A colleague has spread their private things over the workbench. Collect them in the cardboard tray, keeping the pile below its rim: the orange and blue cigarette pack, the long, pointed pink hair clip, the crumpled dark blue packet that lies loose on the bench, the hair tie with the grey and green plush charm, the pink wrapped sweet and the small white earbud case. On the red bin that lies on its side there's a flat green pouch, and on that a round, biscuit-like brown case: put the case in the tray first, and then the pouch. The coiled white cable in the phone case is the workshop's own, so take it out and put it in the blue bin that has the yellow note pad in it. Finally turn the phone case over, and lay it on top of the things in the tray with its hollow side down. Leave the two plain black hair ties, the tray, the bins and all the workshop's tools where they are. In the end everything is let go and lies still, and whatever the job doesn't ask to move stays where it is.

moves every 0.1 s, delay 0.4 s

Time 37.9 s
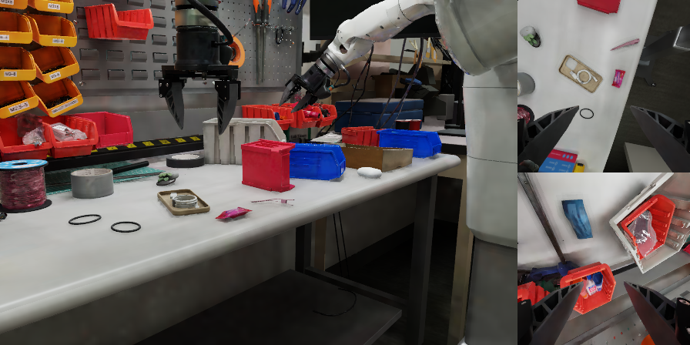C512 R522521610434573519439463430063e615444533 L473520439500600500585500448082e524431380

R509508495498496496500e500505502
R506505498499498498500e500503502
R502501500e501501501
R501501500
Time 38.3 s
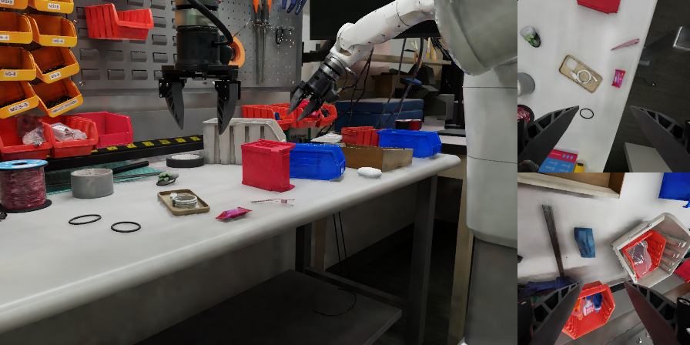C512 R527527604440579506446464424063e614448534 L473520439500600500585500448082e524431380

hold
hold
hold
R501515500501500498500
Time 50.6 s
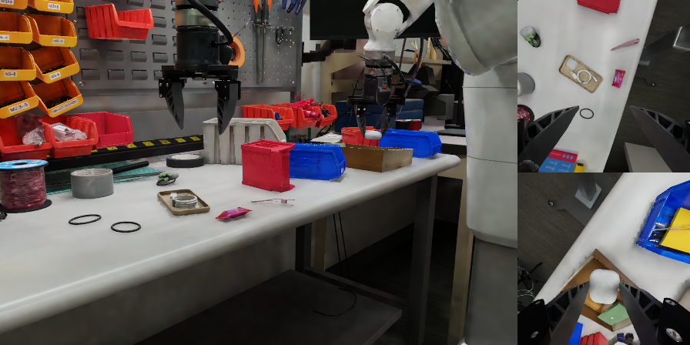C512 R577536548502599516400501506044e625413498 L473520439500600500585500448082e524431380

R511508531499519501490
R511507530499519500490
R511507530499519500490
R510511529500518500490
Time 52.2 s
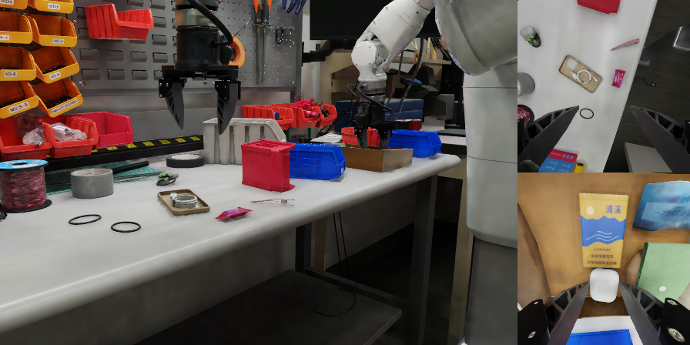C512 R588554580509599509427500568050e615431522 L473520439500600500585500448082e524431380

R500492500
R500485500
R499474502
R500469501
R500464503
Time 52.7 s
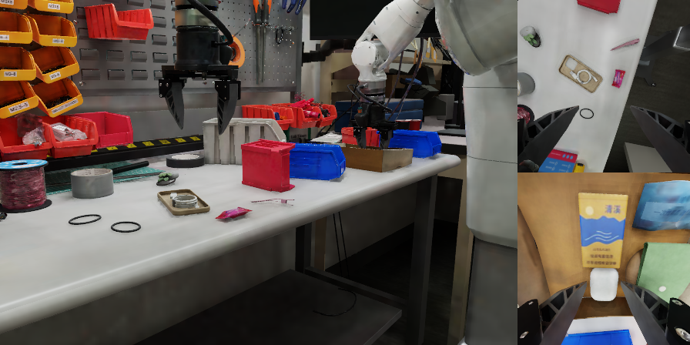C512 R588554579509599509427501569053e616430522 L473520439500600500585500448082e524431380

R500462502
R499476503
R499491502
hold
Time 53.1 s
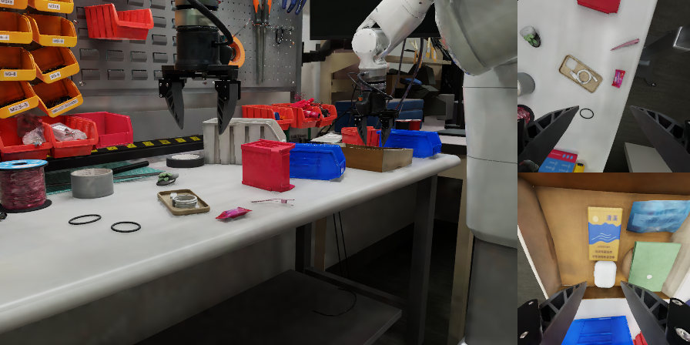C512 R588544579509599508427501568053e618427519 L473520439500600500585500448082e524431380

hold
hold
hold
hold
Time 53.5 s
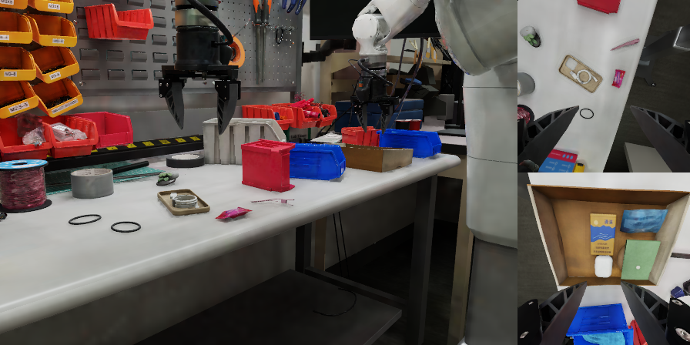C512 R587536580509599509427500568053e621424516 L473520439500600500585500448082e524430380

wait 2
R513494503502499505507 L506510500498503503492
R526487505503498509507 L513520501496505507492
R526488504502499507505 L515519500496505505495
R524488504503499508509 L515518500496506505490
R527486505504499510508 L513521501496506507491
R525488504502500508505 L514519500496506505495
R523488504502499507509 L514518500496506505490
R524488505503499508509 L513518501496505506491
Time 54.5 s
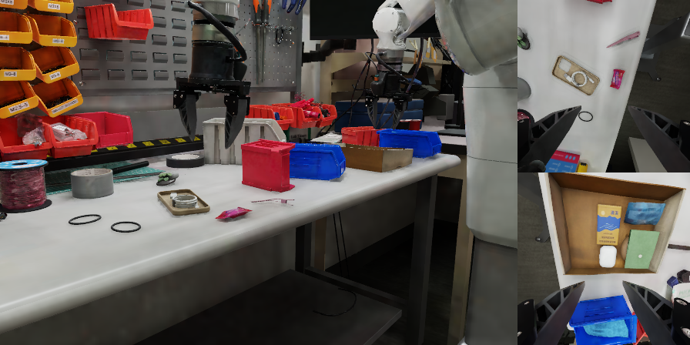C512 R595533581500599512426493567059e630420514 L477525440494600497582503443075e525430379

R524488505503500508505 L514519500495505504495
R513493502502500505500 L508511500497504502500
R510494502502499504508 L507509501498503502491
R511495502501499504508 L506509501498502503491
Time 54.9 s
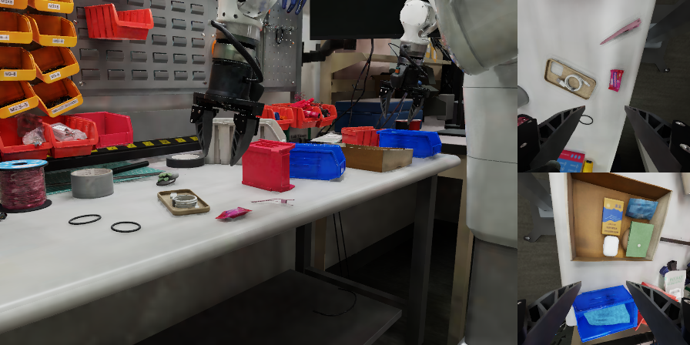C512 R606527583487598516426480564072e645417508 L482534440483598492577509437061e525429380

R512495503501500504505 L507510500497503502494
R509495503502500503500 L506508500498503502500
R508496502 L504506501499502502500
R507497501501499502500 L504506500499501501500
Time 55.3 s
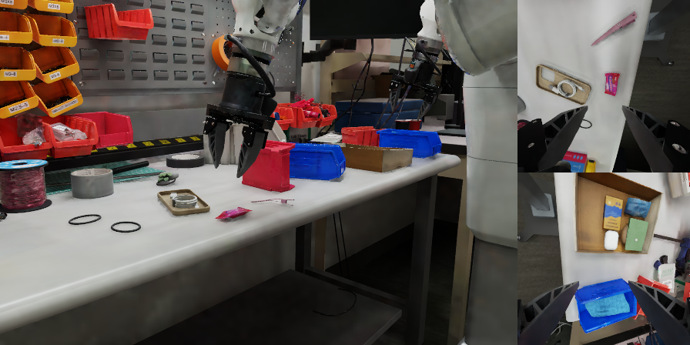C512 R612524584480596519427473563079e654417505 L485538440478597489574509433053e525428383

R506497502501499503500 L504506500498501501500
R506497502 L504506500498502502500
R506497502501500502500 L504505501
R504498502 L503503500
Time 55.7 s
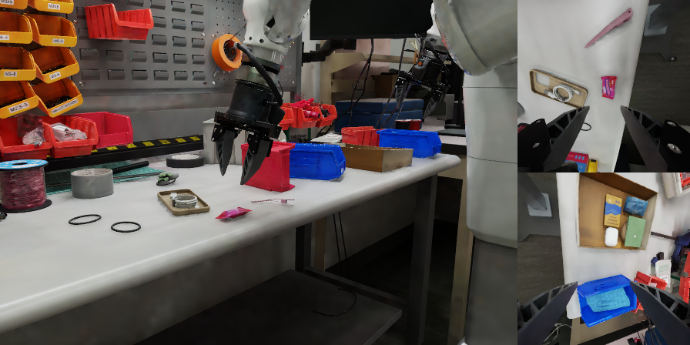C512 R615522585477595520428469562082e658417503 L487541440475596488571510431049e524428385

hold
hold
hold
L500514501494500501500
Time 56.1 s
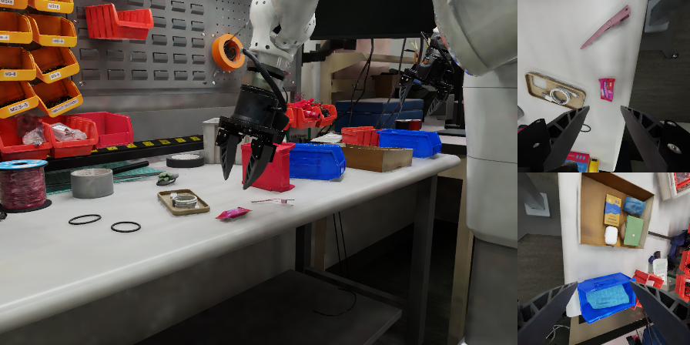C512 R618521585473594521428466561082e661417501 L488543440473595486570510429049e524429387

L500528501489499502500
L502532501492500501500
L501528501497500500500
L501520500
L501514500e498504512
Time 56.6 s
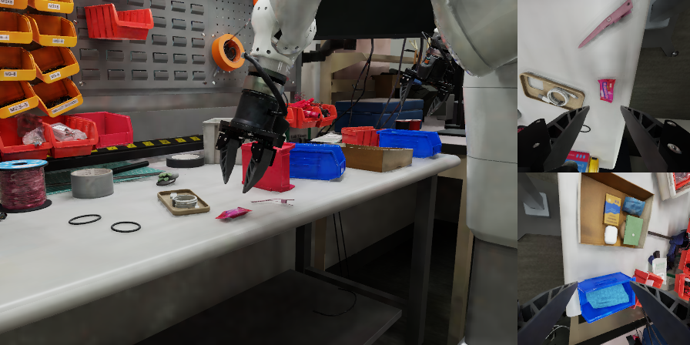C512 R618521585473594521429466561082e661417501 L488545440472594483570508429049e523429390

L500507500500500500469e501499509
L498502499499500500469
L499500499499500500481
L500500499500500500486
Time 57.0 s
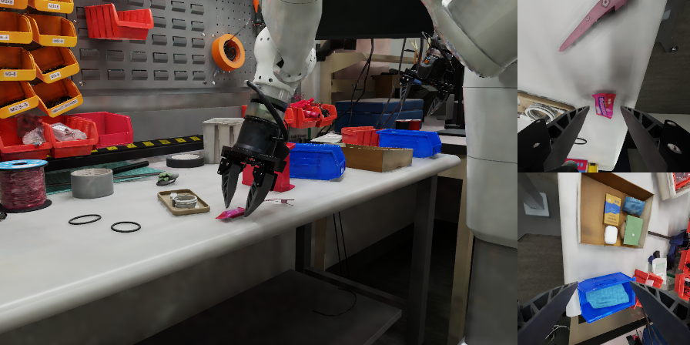C512 R618521585473594521429466561082e661417501 L488556441471593477570504429049e518434401

L500501499500500500486
L500500499500500500486
L500493499
L500486499
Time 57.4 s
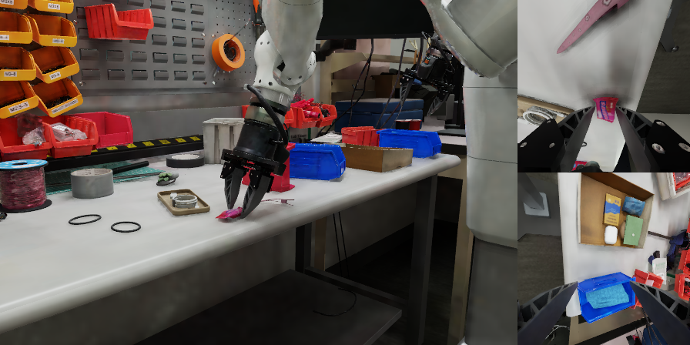C512 R618521585473594521429466561082e661417501 L488557441471593476570504429033e519434403

L499473501
L499465501
L498476503
L498491502
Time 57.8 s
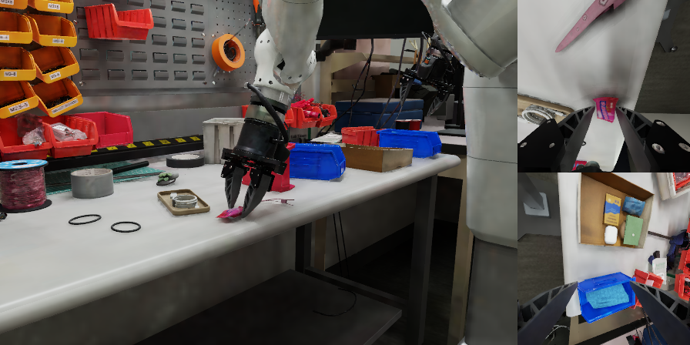C512 R618521585473594521429466561082e661417501 L488556440471593476570503429033e520432402

hold
hold
L502479503500507496490
L504459505500514492490
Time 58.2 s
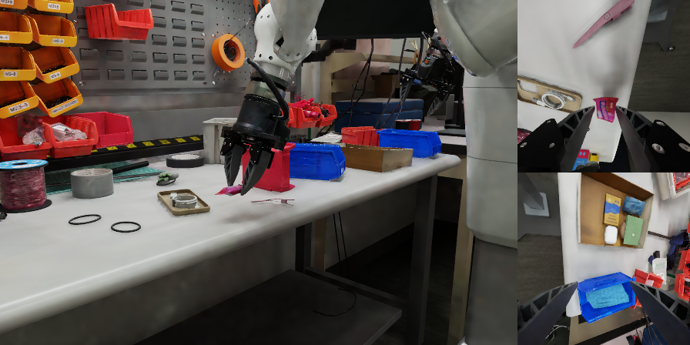C512 R618521585473594521429466561082e661417501 L488547441471593476570504429033e524427399

L506451515502516493490
L512456521503516492490
L518469527503515493490
L518480529503513495490
L519488525502512495490e498501503
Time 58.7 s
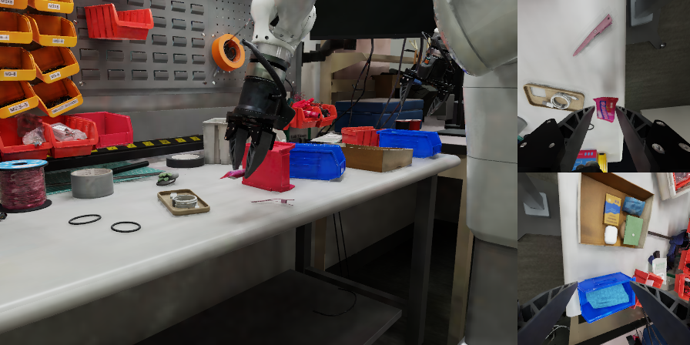C512 R618521585473594521429466561082e661417501 L491537442476595479560497420033e528424395

L520493526502512495490e496503506
L523498529502513495490
L522500527502512495490
L522500526502512495490
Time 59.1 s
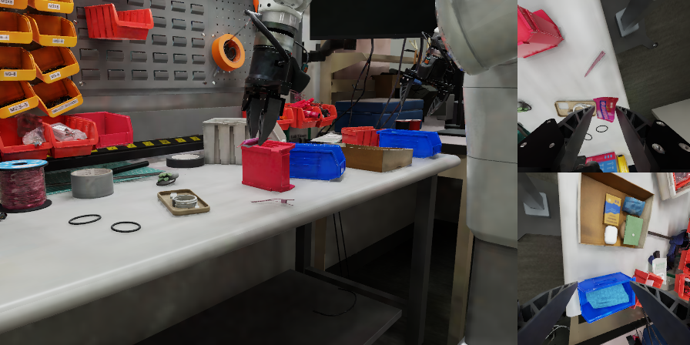C512 R618521585473594521429466561082e661417501 L498526451482597486542495409033e532421393

L523500528503513495490
L522501527503512495490
L522501527503512495490
L524501529503513496490
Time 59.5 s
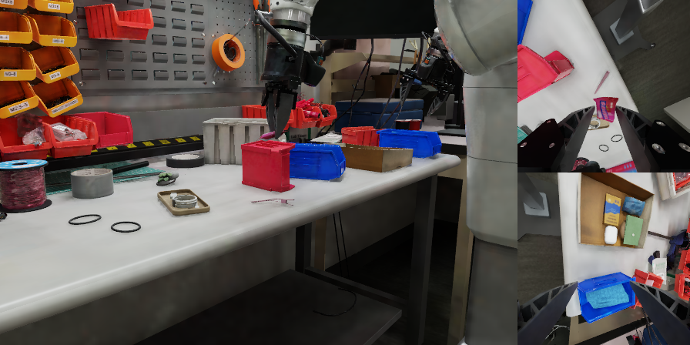C512 R618521585473594521429466561082e661417501 L506525462487599491525495403033e530422396

L523501527503512496490
L523501527503512496490
L523501528504512496490
L522501527504512496490
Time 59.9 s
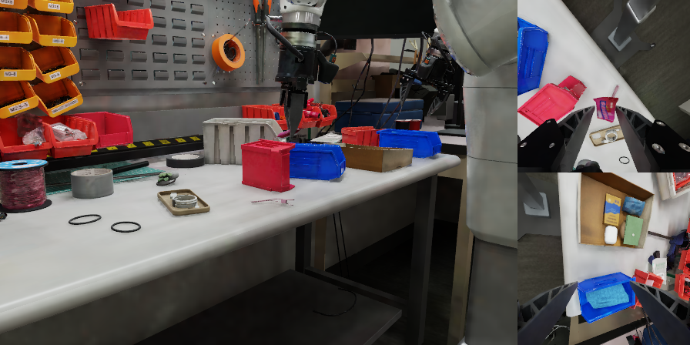C512 R618521585473594521429466561082e661417501 L515525472492600497508497400033e529423401

L522501526503512496490e492509514
L523501529504513496490e492511515
L523501527504512496490
L523500527504512497490
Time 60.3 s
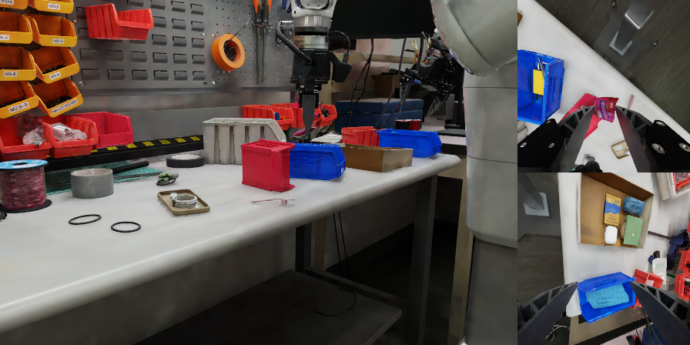C512 R618521585473594521429466561082e661417501 L524525483498600502490502401033e528424407

L524500528505513497490
L523501526505512497490
L522501526505511497490
L524501528505512497490e495513517
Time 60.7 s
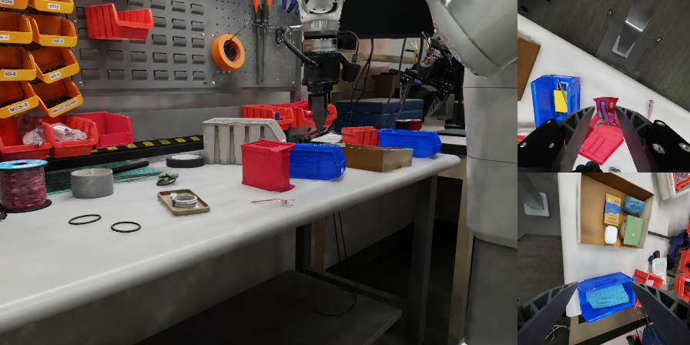C512 R618521585473594521429466561082e661417501 L533526493503600507473507404033e526428412

L523500527505512498490e494514517
L524501527505512497490
L525500528506513497490
L522500526505512498490
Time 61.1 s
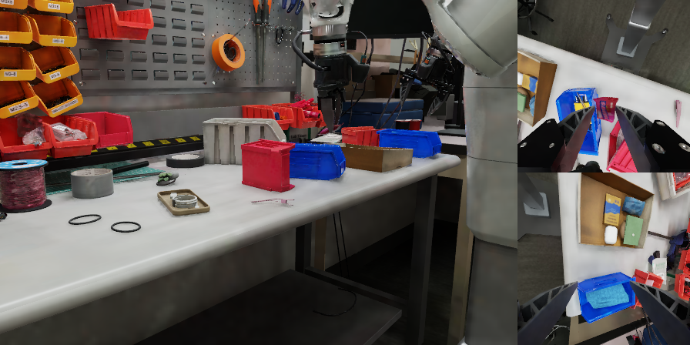C512 R618521585473594521429466561082e661417501 L542526504509599512457515411033e527430419

L523500526505511498490
L524500528506512498490
L523500526506511498490e499514516
L523500526506511498490e499516517
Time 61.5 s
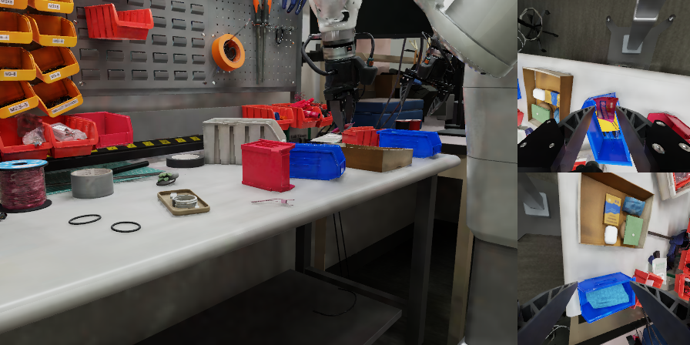C512 R618521585473594521429466561082e661417501 L551527515514598517443522421033e526434426

L526501528507512498490
L524500526506511498490
L523500525506511498490
L523500528507512499490
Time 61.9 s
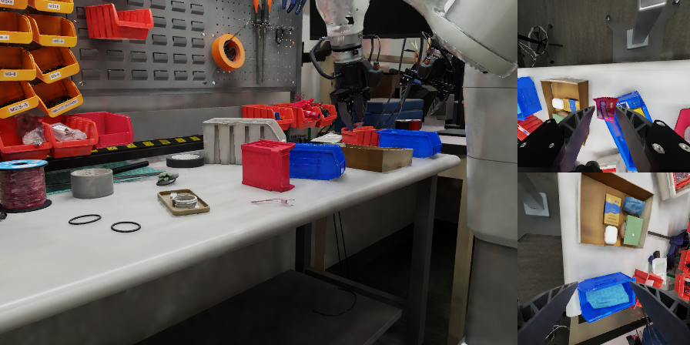C512 R618521585473594521429466561082e661417501 L559527525519596522431529434033e527438433

L523500525506511499490
L523500526507510499490
L523500528508511499490e505520517
L523500525507511499490e505521517
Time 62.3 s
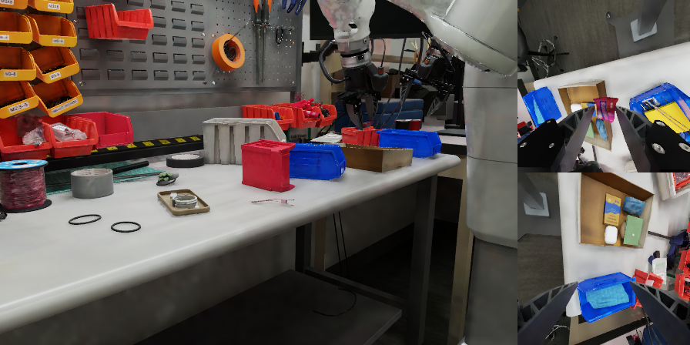C512 R618521585473594521429466561082e661417501 L569527536524593527421535449033e529443440

L525500526507510498490
L525501527508511499490
L523502525507510499490
L521507524507509499490
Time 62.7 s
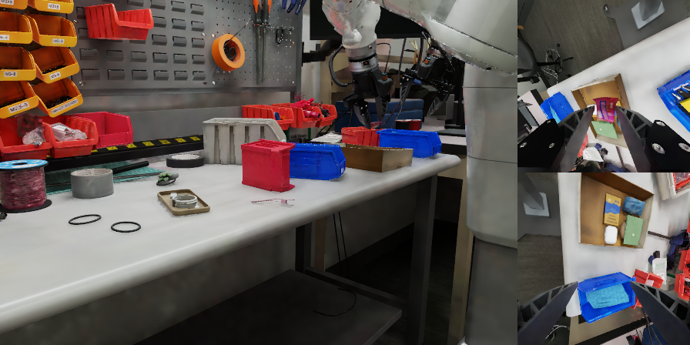C512 R618521585473594521429466561082e661417501 L577528546529590532414539467033e533449447

L521512525508510500490
L521514521507510500490
L517520517507510500490
L513527515509510500490
